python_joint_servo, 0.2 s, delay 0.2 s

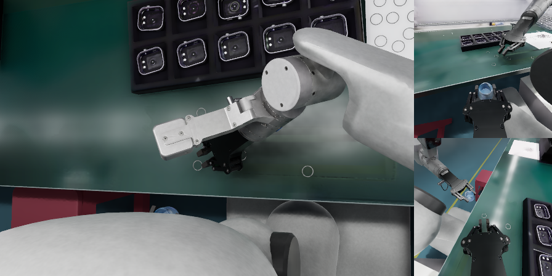R joints 20 37 -66 -107 4 13 54, 156 69 47, -33 73 -60, 91 41 0, 13. L joints 55 45 51 -96 3 -44 53, 47 171 4, 88 -22 -42, -23 -97 3, 42. Camera 144 -204 702, 6 38 -92, -1 -92 -39
right.servo_j([0.349, 0.648, -1.152, -1.869, 0.077, 0.236, 0.950])
right.gripper.move(0.013)
left.servo_j([0.965, 0.786, 0.885, -1.678, 0.054, -0.760, 0.923])
left.gripper.move(0.042)

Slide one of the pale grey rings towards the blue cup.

right.servo_j([0.341, 0.612, -1.168, -1.855, 0.060, 0.244, 0.930])
right.gripper.move(0.012)
left.servo_j([0.933, 0.741, 0.895, -1.626, 0.051, -0.763, 0.907])
left.gripper.move(0.000)
